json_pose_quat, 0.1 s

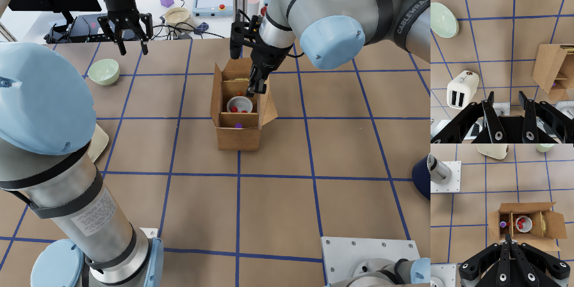R 439 -30 276, 1 26 -97, 100 -3 0, 0. L 554 299 323, -30 1 -95, -2 -100 0, 62. Camera 1 -2 775, 49 10 -87, 6 -100 -8
{"right": {"position": [0.439, -0.030, 0.276], "rotation": [0.091, -0.710, -0.692, -0.092], "gripper": 0.000}, "left": {"position": [0.554, 0.299, 0.323], "rotation": [0.002, -0.988, 0.010, 0.154], "gripper": 0.062}}

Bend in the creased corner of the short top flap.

{"right": {"position": [0.430, -0.033, 0.271]}, "left": {"position": [0.555, 0.300, 0.323]}}
